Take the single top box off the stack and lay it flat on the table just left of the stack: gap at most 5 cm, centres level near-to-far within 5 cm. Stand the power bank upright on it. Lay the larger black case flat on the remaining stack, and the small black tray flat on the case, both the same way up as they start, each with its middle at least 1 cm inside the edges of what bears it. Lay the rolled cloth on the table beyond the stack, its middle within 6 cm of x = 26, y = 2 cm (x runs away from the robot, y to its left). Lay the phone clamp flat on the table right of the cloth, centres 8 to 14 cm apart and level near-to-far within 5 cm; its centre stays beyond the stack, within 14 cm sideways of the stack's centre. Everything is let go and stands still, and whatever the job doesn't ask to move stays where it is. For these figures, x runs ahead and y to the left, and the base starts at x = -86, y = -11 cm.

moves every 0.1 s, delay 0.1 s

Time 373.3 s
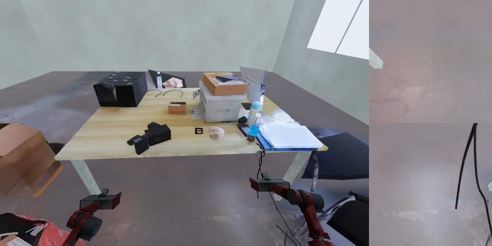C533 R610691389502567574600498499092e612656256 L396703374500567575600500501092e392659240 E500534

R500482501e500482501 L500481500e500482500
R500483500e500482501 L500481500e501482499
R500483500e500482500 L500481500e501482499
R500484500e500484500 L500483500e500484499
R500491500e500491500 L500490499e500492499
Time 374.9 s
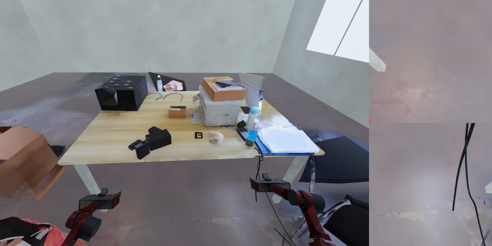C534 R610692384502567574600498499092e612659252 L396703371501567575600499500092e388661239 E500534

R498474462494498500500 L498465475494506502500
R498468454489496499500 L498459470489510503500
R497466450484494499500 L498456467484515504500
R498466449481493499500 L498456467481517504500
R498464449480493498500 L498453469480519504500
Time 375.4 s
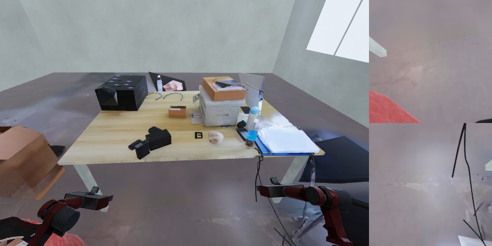C534 R608678361498581558600498506092e616658251 L395684356510581558598502481092e373657244 E500534

R498463451483494498500 L497452470483517504500
R498465451485495499500 L498454470487514504500
R498470460491497500500 L497460476492509503500
R498474467496498500500 L498466480495505501500
R499483477 L499477486498502501500
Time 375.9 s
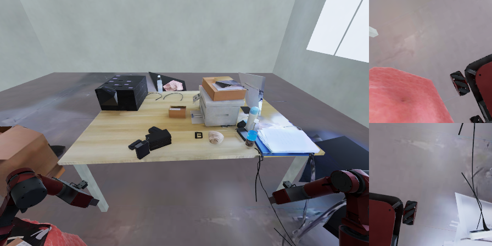C534 R606660337495593535599500516092e622653265 L394662341515593532590500456091e357646267 E500534

R500490487499500500500 L500486492499501500500
R500495494 L500493496
R500498499 L500497499
hold
hold
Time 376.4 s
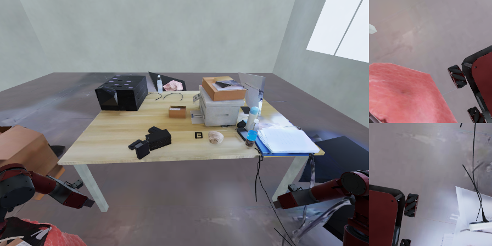C534 R606656331495594533599500516092e623653267 L394656338516594530589500455091e355644271 E500534

hold
B505501501
B510502501
B515503501
B518503501
B519504501
B519504501
B519504502
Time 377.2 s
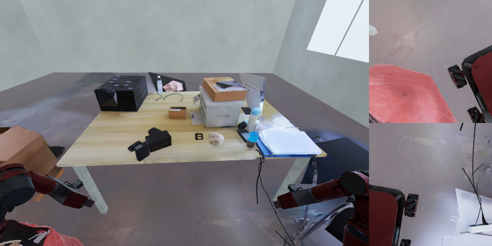C534 R610659334494594533599500517092e627655269 L398659338515594530590500456091e360647270 E500534

B519504502
B518504502
B518504502
B518504502
B519504501
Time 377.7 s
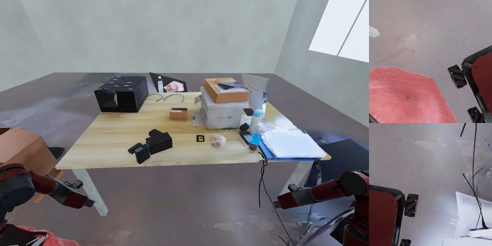C534 R604655333494594533598500517092e622651268 L392655336515594530590500456091e354643268 E500534

B519504502
B519504501
B519504501
B519504502
B519504502
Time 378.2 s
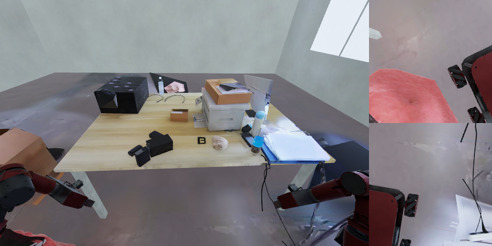C533 R605652329495594533599500516092e621648264 L393652336516594530589500455091e354640269 E500534

B519504502
B519504502
B519504501
B519504501
B519504502
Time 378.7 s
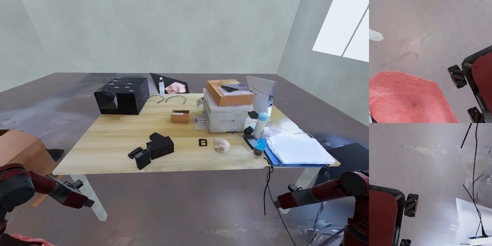C532 R606652337494594533599500517092e624648272 L394652341515594530590500456091e356640273 E500534

B519504502
B519504502
B519504502
B519504502
B519504501
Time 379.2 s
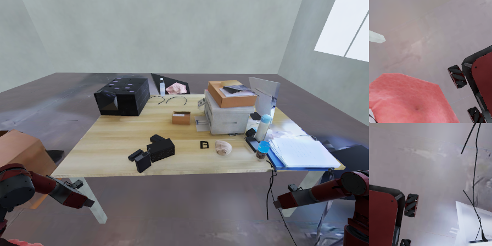C533 R606654334494594533599500517092e623651270 L394654339515594530590500456091e356642271 E500534

B519504501
B519504501
B519504502
B519504502
B519504502
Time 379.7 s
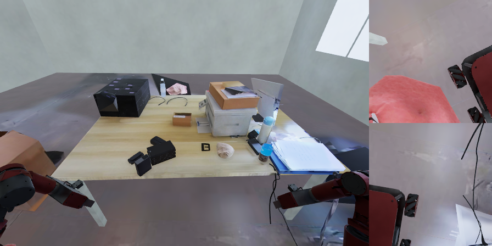C533 R603654334494594533599500516092e620650269 L391654339516594530589500455091e353642272 E500534

B519504501
B518504501
B518504502
B518504502
B519504502
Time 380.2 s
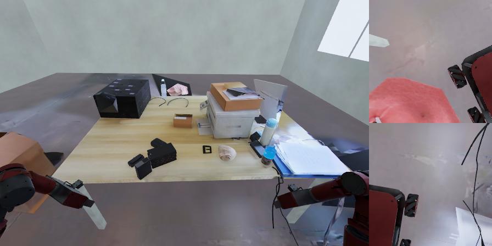C534 R603658331494594533599500517092e620654266 L391658336516594530590500455091e353646269 E500534

B519504502
B519504502
B519504501
B519504501
B519504501
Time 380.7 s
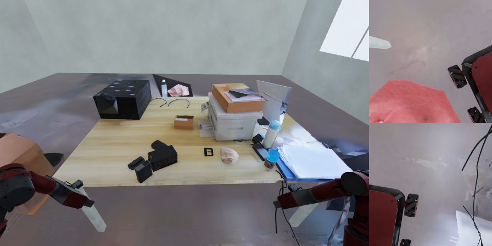C533 R607652336494594533599500517092e625648271 L395652340515594530590500456091e357640273 E500534

B519504502
B519504502
B519504502
B519504502
B519504502
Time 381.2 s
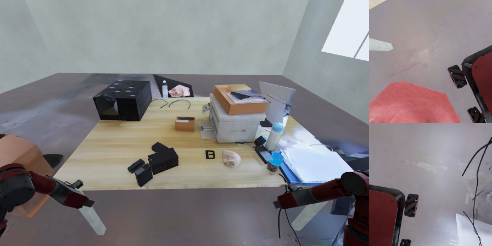C533 R605656336494594533599500517092e623652272 L393656340515594530590500456091e355644273 E500534

B519504501
B519504501
B519504502
B519504502
B519504502
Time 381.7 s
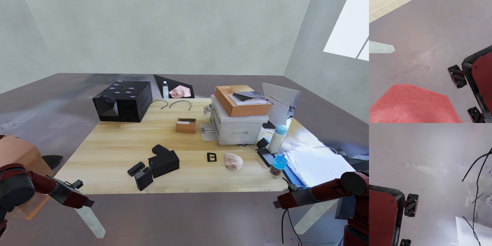C533 R607655334494594533598500517092e624651269 L395655337515594530590500456091e357643270 E500534

B519504502
B519504501
B519504501
B519504501
B519504502
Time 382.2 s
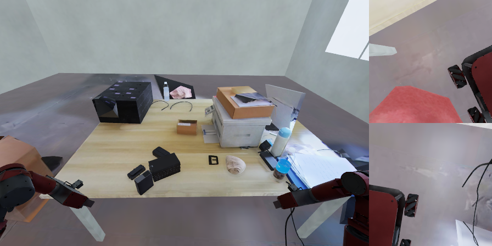C534 R604657333494594533599500517092e622653268 L393657338515594530590500456091e355645270 E500534

B519504502
B519504502
B519504502
B519504502
B518504501
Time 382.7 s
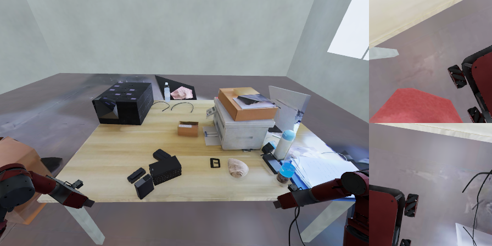C534 R605653333494594533599500517092e622649268 L393653338516594530590500456091e355641270 E500534

B518504501
B518504501
B519504502
B519504502
B519504502
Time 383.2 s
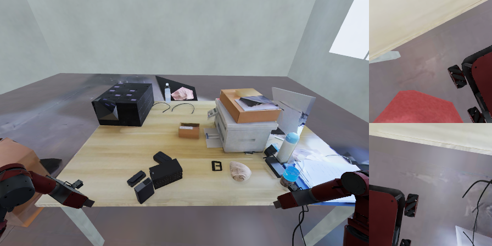C534 R606654334494594533599500517092e624651269 L395655339515594530590500456091e357643271 E500534

B519504502
B519504502
B519504501
B519504501
B519504502
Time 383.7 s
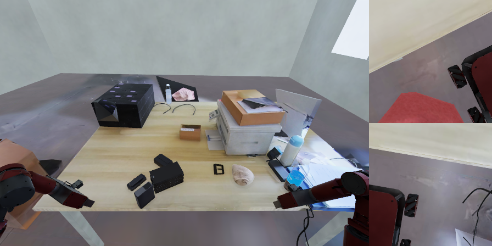C533 R605653335494594533598500517092e622649271 L393653339515594530590500456091e355641271 E500534

B519504502
B519504502
B519504502
B519504501
B519504501
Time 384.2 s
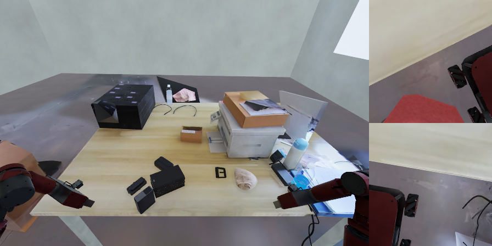C534 R607655336494594533598500517092e625651272 L395655340515594530590500456091e358643272 E500534

B519504502
B519504502
B519504502
B519504502
B519504502
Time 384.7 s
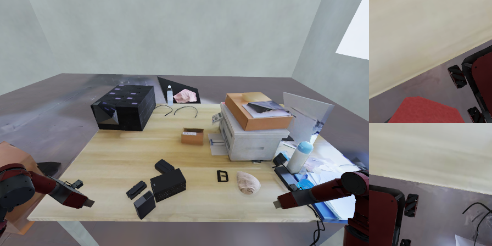C534 R606657331494594533599500517092e624653266 L394657336516594530590500456091e356645268 E500534

B519504502
B519504501
B519504501
B519504501
B519504502
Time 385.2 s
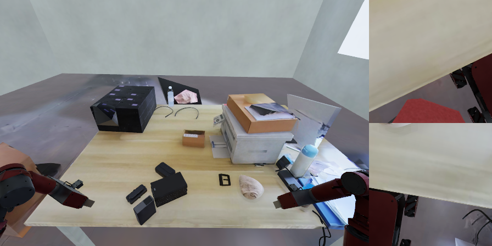C534 R605654335494594533598500518092e623650271 L393654338515594531590500457091e356642269 E500534

B519504502
B519504502
B519504502
B518504502
B518504501
